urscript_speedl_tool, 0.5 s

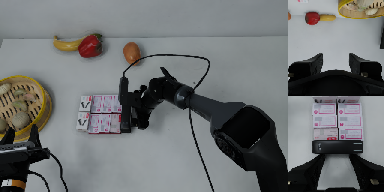R -60 813 317, -41 91 1, 3 0 100, 70. L -327 616 197, -13 24 96, -99 0 -13, 52. Camera 830, -3 90 43, 100 3 0

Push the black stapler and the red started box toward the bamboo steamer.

speedl(in_tool([0.075, -0.002, 0.034, 0.00, 0.00, 0.00]), a=5) # right
rq_move(76) # right
speedl(in_tool([0.000, 0.000, 0.000, 0.00, 0.00, 0.00]), a=5) # left
rq_move(121) # left
